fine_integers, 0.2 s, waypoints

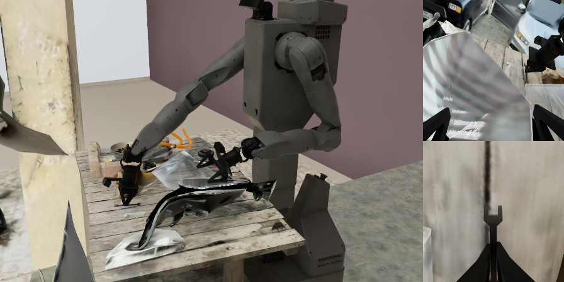R 738 86 21, 21 4 -98, 0 -100 -4, 7. L 448 252 178, 93 2 -37, 14 -95 29, 89. Camera 982 1752 894, -33 -88 -34, -94 35 0
73780,8617,2141,-30852,19,-3304,732,44818,25179,17822,24417,4135,16555,8929

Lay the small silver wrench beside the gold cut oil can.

73769,8526,2693,-30850,-59,-3316,2157,44748,25389,18116,24518,4091,16439,8929
